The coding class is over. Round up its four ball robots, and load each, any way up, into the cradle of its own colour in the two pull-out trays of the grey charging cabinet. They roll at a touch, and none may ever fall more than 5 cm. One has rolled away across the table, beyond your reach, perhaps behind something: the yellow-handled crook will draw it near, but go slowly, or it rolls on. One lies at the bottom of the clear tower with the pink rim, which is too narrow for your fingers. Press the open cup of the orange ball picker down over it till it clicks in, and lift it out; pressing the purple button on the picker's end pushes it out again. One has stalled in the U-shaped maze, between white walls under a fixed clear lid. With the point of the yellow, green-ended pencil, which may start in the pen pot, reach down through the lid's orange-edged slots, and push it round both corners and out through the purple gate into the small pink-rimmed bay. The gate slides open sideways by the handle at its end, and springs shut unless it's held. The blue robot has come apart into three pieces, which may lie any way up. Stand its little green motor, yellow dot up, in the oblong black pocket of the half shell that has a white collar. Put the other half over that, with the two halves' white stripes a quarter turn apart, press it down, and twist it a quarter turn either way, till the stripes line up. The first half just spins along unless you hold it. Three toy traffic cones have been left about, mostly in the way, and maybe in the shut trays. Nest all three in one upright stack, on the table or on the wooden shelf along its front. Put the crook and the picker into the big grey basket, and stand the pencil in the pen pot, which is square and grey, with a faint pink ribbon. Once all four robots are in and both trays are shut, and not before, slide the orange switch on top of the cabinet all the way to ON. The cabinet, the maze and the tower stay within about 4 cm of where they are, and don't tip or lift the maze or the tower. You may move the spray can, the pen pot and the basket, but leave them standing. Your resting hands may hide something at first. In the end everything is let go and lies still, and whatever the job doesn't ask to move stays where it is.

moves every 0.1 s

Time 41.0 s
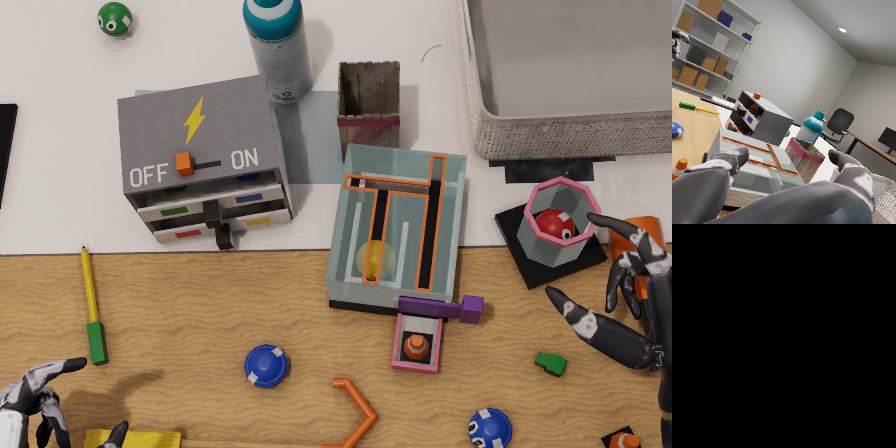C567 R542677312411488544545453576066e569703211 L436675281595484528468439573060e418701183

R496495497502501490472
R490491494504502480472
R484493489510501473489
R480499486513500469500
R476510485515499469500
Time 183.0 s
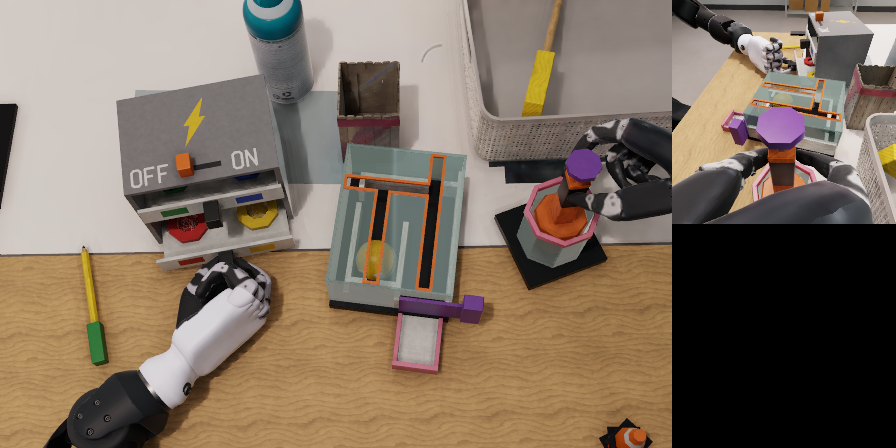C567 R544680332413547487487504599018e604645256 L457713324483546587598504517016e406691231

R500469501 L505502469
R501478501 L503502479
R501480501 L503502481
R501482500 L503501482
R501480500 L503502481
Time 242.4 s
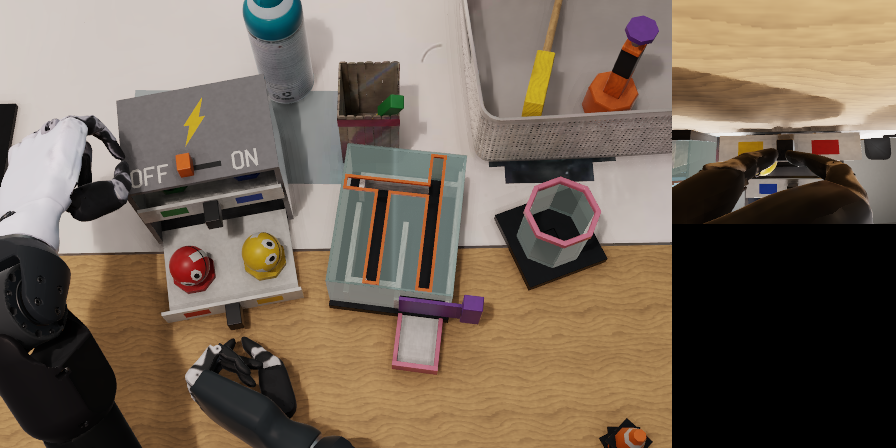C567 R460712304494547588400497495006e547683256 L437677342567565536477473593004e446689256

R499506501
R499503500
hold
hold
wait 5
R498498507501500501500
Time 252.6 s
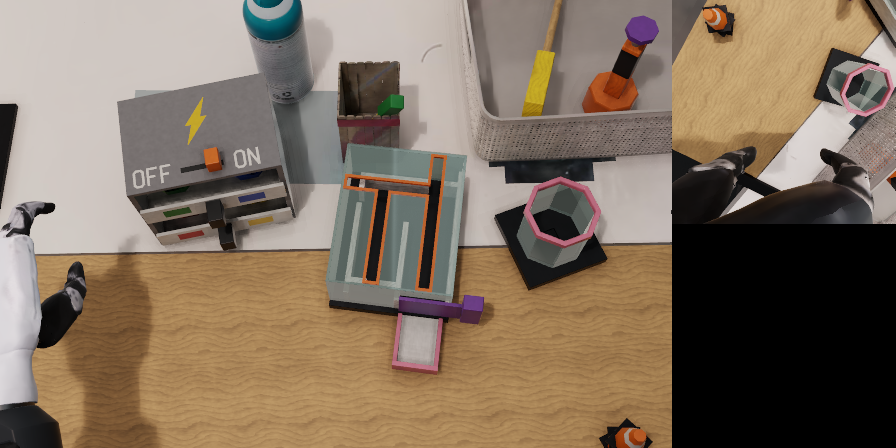C567 R570671310501599511441492580054e618645237 L428669316546561565478437574053e449703232

hold
hold
hold
hold
hold
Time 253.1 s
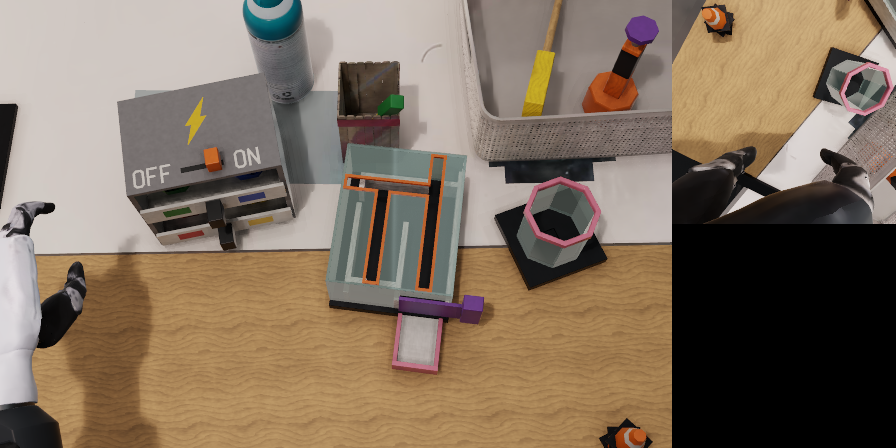C567 R570671310501599511441491580054e618645237 L428669316546561565478437574053e449703232

hold
hold
hold
hold
hold
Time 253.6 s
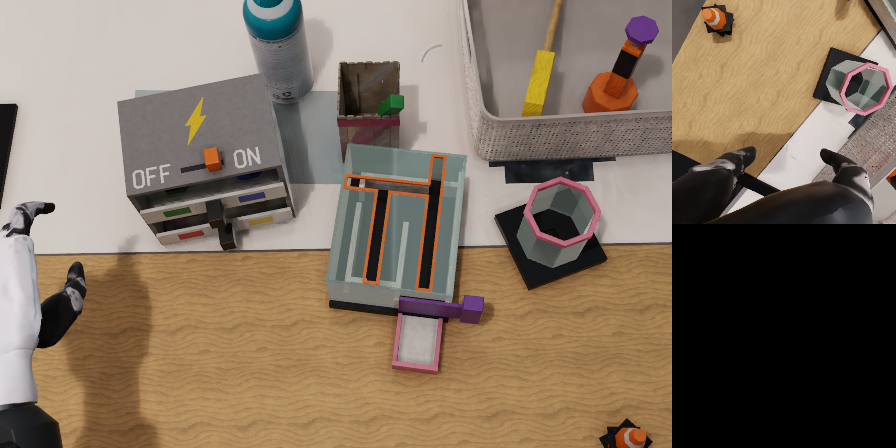C567 R570671310501599511441491580054e618645237 L428669316546561565478437574053e449703232

done
